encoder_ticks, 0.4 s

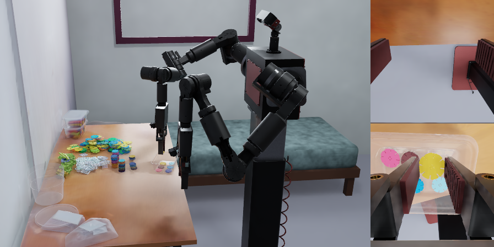R joints -18 87 51 -60 51 103 78, 438 -1 77, 3 0 -100, -26 -96 0, 28. L joints 50 71 -95 -114 -48 141 -50, 383 458 146, 4 -1 -100, 0 -100 1, 86. Camera 514 1776 855, -10 -93 -34, -99 11 0
1840,3038,2626,1365,2629,3222,2933,28,2614,2860,964,754,1503,3655,1483,86

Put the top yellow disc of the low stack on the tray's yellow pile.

1824,3047,2617,1368,2622,3204,2939,27,2614,2860,964,754,1503,3655,1483,86
